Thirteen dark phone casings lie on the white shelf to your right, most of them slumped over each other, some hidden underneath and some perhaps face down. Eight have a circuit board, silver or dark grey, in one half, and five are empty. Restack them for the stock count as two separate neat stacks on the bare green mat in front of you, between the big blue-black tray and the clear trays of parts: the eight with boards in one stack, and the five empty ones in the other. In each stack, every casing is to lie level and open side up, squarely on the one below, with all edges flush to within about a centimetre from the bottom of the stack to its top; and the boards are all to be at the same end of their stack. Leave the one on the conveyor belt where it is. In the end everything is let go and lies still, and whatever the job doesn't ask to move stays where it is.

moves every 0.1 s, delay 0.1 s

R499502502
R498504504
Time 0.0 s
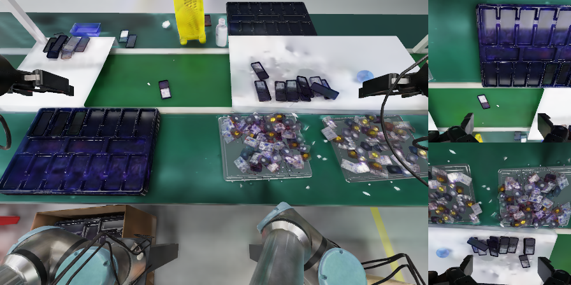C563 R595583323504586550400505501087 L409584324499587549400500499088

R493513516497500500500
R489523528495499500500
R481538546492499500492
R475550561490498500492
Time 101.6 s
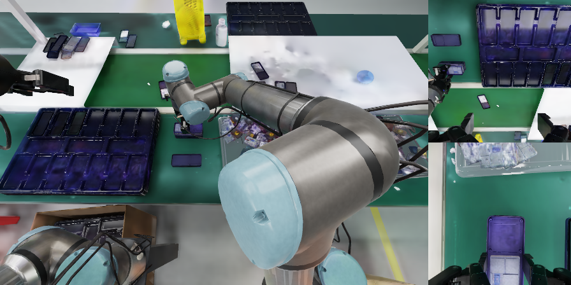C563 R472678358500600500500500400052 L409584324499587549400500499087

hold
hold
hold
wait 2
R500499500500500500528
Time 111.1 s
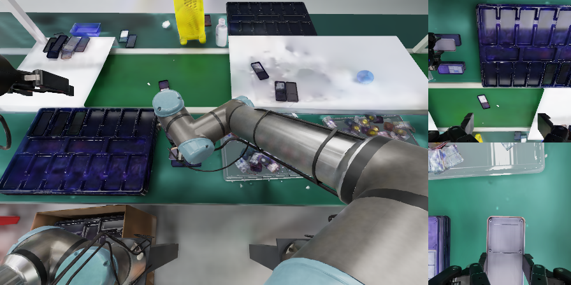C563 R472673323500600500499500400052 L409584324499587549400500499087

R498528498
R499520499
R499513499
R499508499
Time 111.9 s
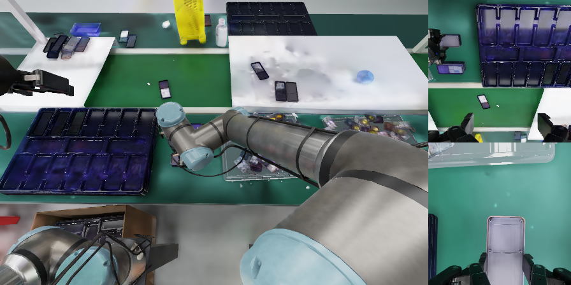C563 R472683323500600500500500400052 L409584324499587549400500499087

hold
R500500500500500500528
R500499500500500500528
R500497500500500500528
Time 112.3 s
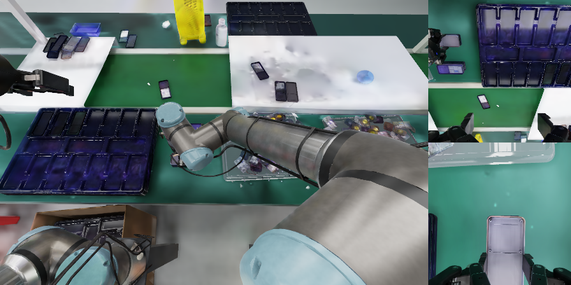C563 R472683322500600500500500400052 L409584324499587549400500499087

R500495500500500500528
R500482500500500500522
R500469500500500500508
R500451501
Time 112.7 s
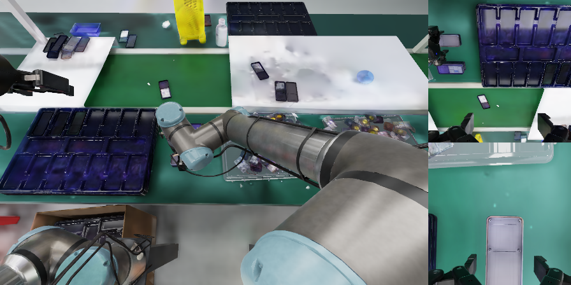C563 R472682322501600499500499400080 L409584324499587549400500499087

R500437502
R505431509501502500500
R511429517501504500500
R524442536501510501500
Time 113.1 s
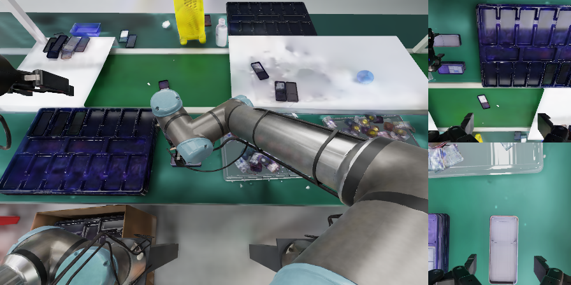C563 R472669323501600499500499400080 L409584324499587549400500499087

R536454553502515501500
R548470571502520501500
R557481584502523501500
R563489592502525501500
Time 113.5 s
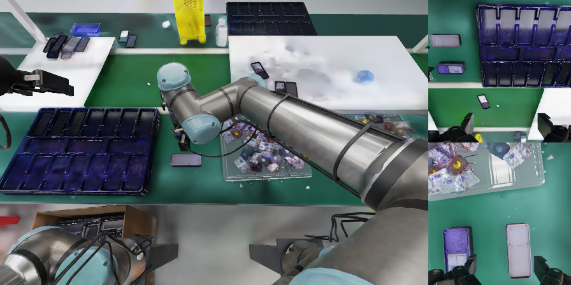C563 R479657334500600501489501401080 L409584324499587549400500499087

R566495597502527500500
R568498599502527500500
R569499600502528500500
R569500600502528501500
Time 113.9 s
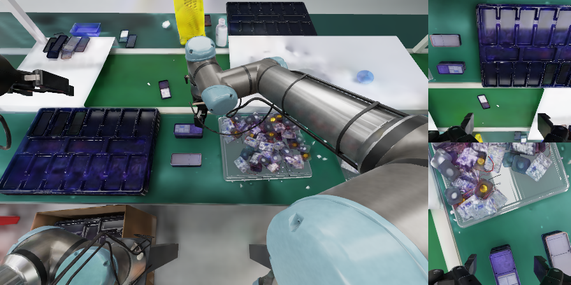C563 R494655357500600502468502405080 L409584324499587549400500499087

R570500601502528501500
R570500601502528501500
R570500601503528502500
R570500600503528502500
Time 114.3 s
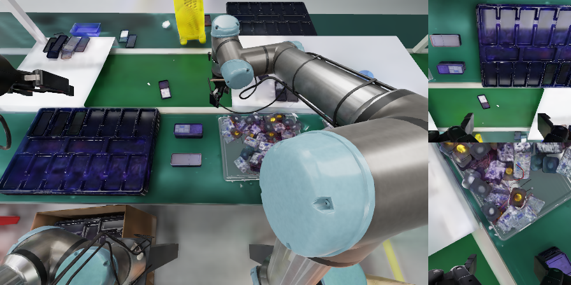C563 R510655381500600504447503415080 L409584324499587549400500499087

R570500600503528502500
R570499600502528502500
R570500600502528502500
R570501600502528502500
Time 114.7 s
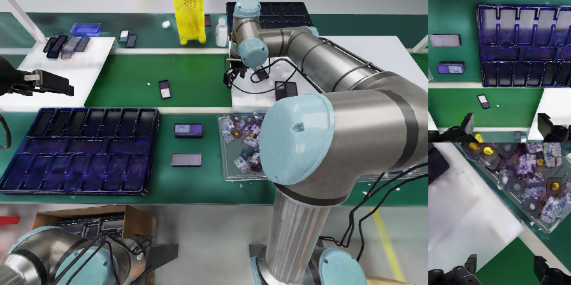C563 R526655405499600507429504430080 L409584324499587549400500499087

R570503600502528502500
R569510598502527502500
R568517596502527503500
R560522584502523503500
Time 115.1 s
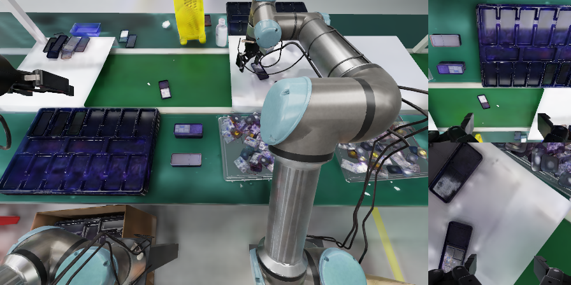C563 R542656429499600509415504448080 L409584324499587549400500499087

R552525573501520502500
R538521552501515502500
R527517535501510501500
R517511520500506501500
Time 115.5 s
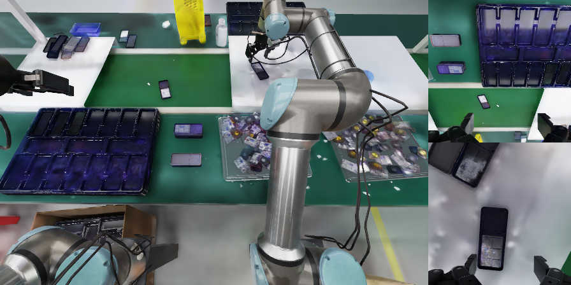C563 R554661448499599510407503463080 L409584324499587549400500499087

R510506511500503500500
R506503505
R504501503
R503501501
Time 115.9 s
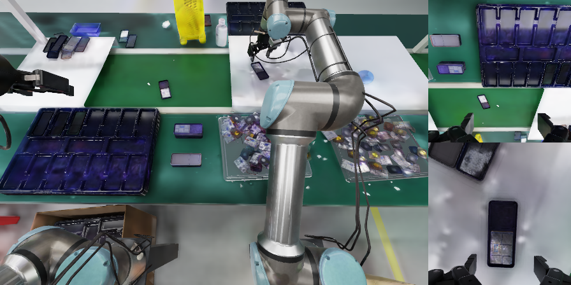C563 R557663451499599510406502466080 L409584324499587549400500499087

R503500501
R502500500
hold
hold
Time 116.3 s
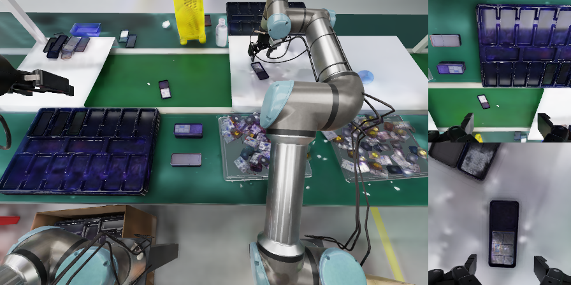C563 R557663451499599510406503467080 L409584324499587549400500499087

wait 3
R500501499
R501502498499500500500
R503508494497500500500
R505514491495500500500
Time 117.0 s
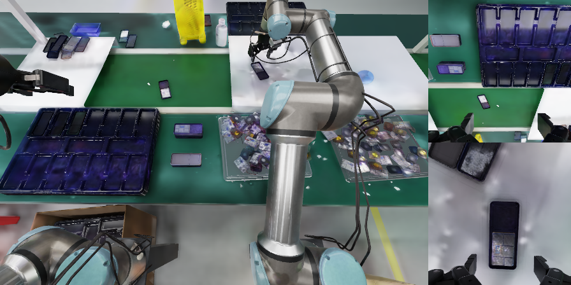C563 R558664451499600510406502467080 L409584324499587549400500499087

R506523487492500500500
R507532484491500499500
R506534486492500499500
R505533490494500499500
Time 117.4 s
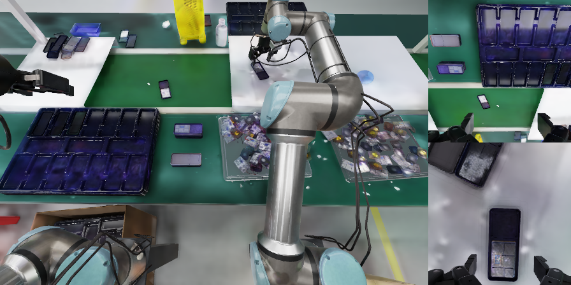C563 R559668448499600504406501467080 L409584324499587549400500499087

R503527493496500500500
R502520496
R501513498
R501508499
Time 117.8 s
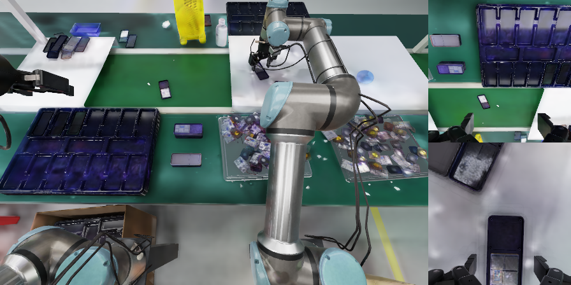C563 R560675446500600500406500467080 L409584324499587549400500499087

R500505500
R500503500
R500502500
hold
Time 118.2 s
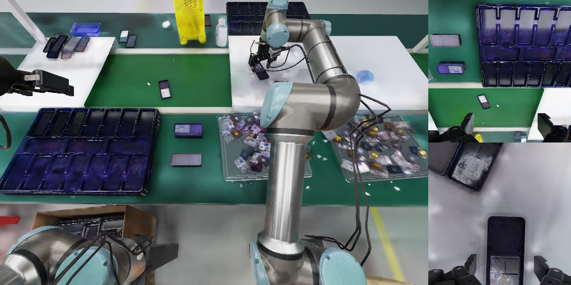C563 R560676446500600500406500467080 L409584324499587549400500499087

hold
hold
R500501500500500500460
R500502500500500500460
R500501500500500500460
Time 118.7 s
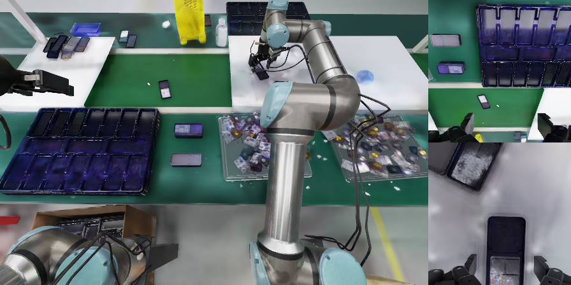C563 R560676446500600500406500467079 L409584324499587549400500499087

hold
R500500500500500500460
R500500500500500500460
R500495500500500500460
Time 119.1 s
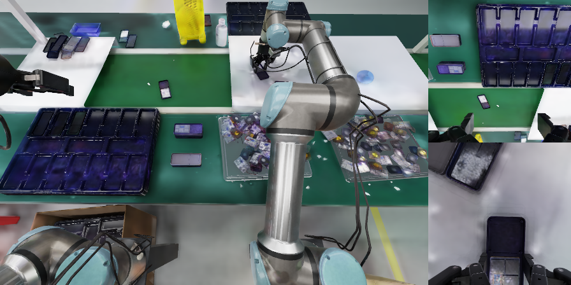C563 R560677446500600500406500467052 L409584324499587549400500499087

R500489500500500500460
R500475500
R500460500
R496450496500499500490
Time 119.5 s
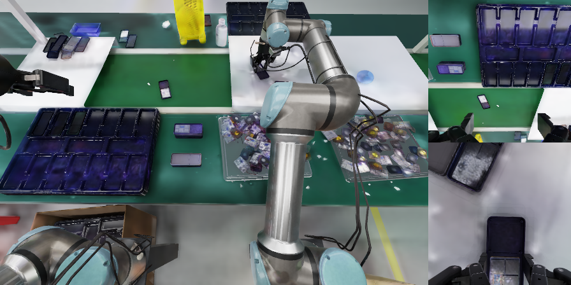C563 R560675446500600500406499467052 L409584324499587549400500499087

R491444492500497500490
R477453477500491500490
R462463464500485500490
R445476447500479500490
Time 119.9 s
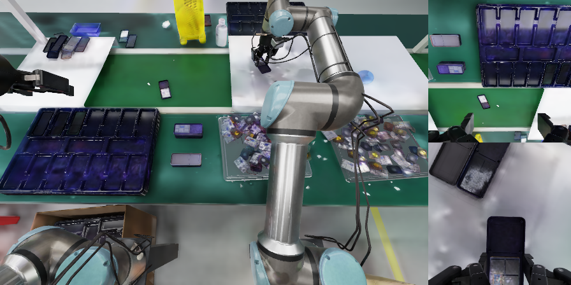C563 R558664444500600499407499464052 L409584324499587549400500499087

R433485434501473500490
R424491424501470500490
R419494418501468500490
R416496415501466500490
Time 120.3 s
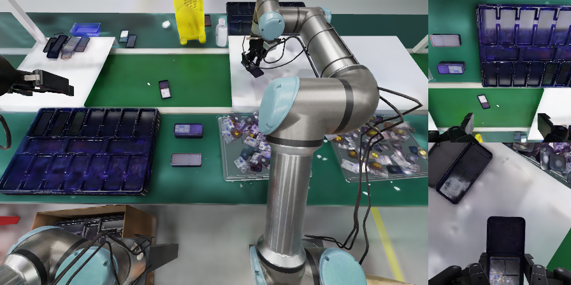C563 R543660430500600499416499446052 L409584324499587549400500499087

R415497414501466500490
R414497413501465500490
R414497413500465500490
R414497413500465500490
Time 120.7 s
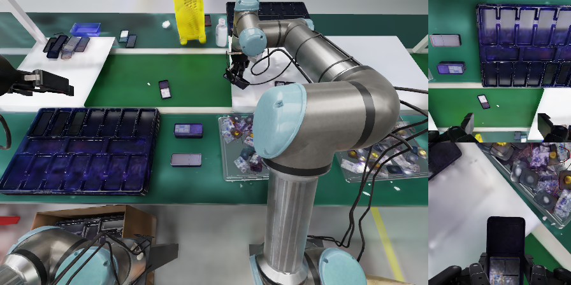C563 R523660409500600499434499425052 L409584324499587549400500499087

R415497413500466500490
R415497413501466500490
R415498413501466500490
R415498414501466500490
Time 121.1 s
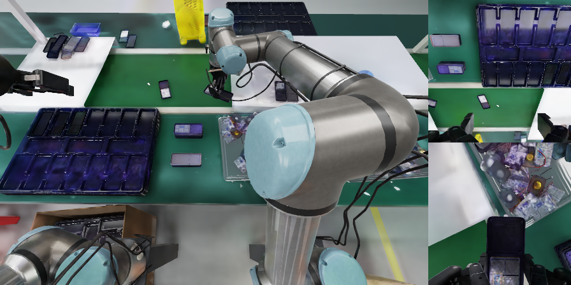C563 R503660389500600499458499409052 L409584324499587549400500499087

R416498415501466500490
R425501423500469500490
R433505431500473500490
R450515449500480500490
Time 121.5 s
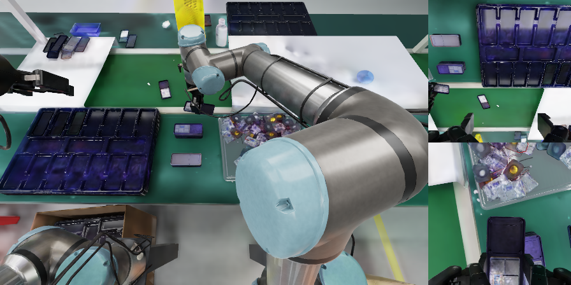C563 R483660369500600499485499401052 L409584324499587549400500499087

R464525464500486500490
R478534478501491500490
R488540487501495500490
R494539493
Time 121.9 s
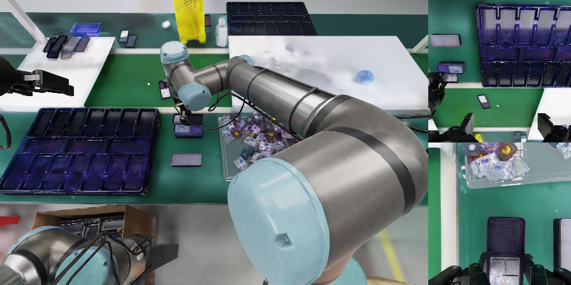C563 R473665359500600500498500400052 L409584324499587549400500499087

R497534496
R498526498
R499520499
R499513499
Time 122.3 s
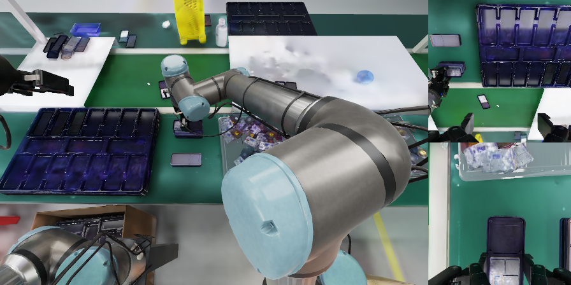C563 R472674358500600500500500400052 L409584324499587549400500499087

R499508500
R499504500
R499502500
hold
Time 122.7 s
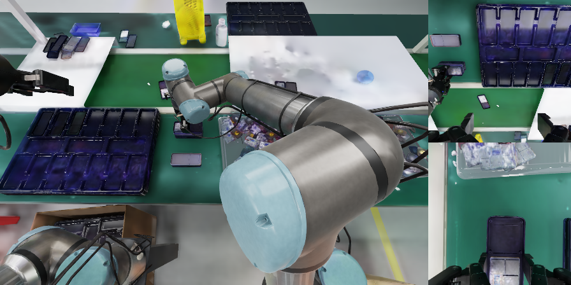C563 R472676358500600500500500400052 L409584324499587549400500499087

hold
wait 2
R500499499500500500514
R500499500500500500514
R500497500500500500514
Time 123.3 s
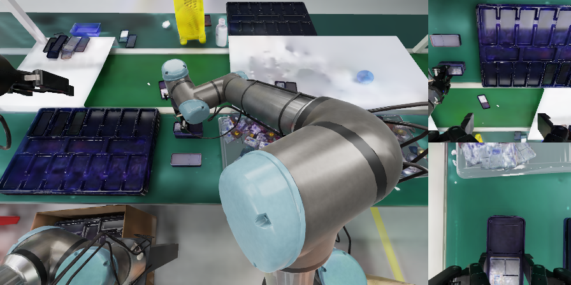C563 R472676358500600500500500400052 L409584324499587549400500499087

R500494500500500500514
R500481500500500500510
R500468500
R501452501
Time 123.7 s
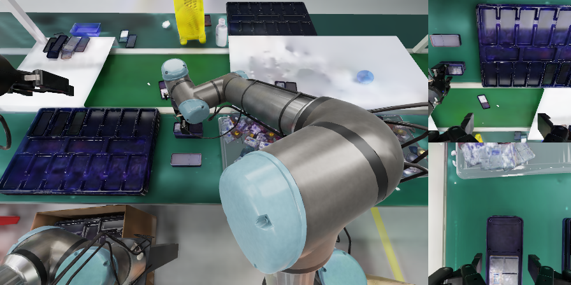C563 R472675357500600500500500400066 L409584324499587549400500499087

R503441502500499500500
R516443506500494500500
R530447510500490500500
R554461518500482500500
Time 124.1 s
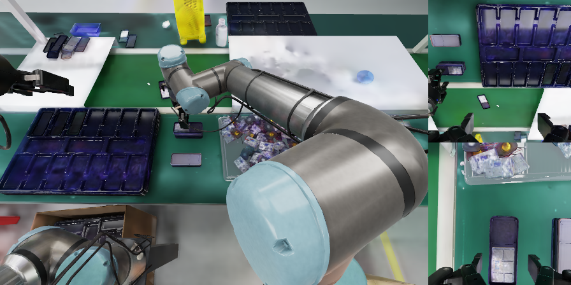C563 R473663358500600500502500400066 L409584324499587549400500499087

R574474525500475500500
R591484530500469500500
R603492533500465500500
R609496535500463500500
